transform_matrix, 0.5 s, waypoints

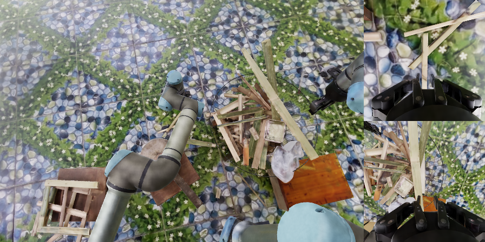R 497 -588 460, -18 -3 -98, 18 -98 0, 42. L 816 -97 23, -1 -9 -100, 4 100 -9, 34. Camera 365 -12 1180, 26 -6 -96, -20 -98 0
right matrix: 0.968 0.178 -0.178 0.497 0.175 -0.984 -0.034 -0.588 -0.181 0.002 -0.983 0.460; gripper: 0.042
left matrix: -0.999 0.039 -0.007 0.816 0.040 0.996 -0.086 -0.097 0.003 -0.086 -0.996 0.023; gripper: 0.034

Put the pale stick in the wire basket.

right matrix: 0.968 0.178 -0.179 0.497 0.175 -0.984 -0.034 -0.588 -0.182 0.001 -0.983 0.460; gripper: 0.041
left matrix: -0.999 0.044 -0.006 0.816 0.044 0.995 -0.086 -0.099 0.002 -0.087 -0.996 0.015; gripper: 0.000
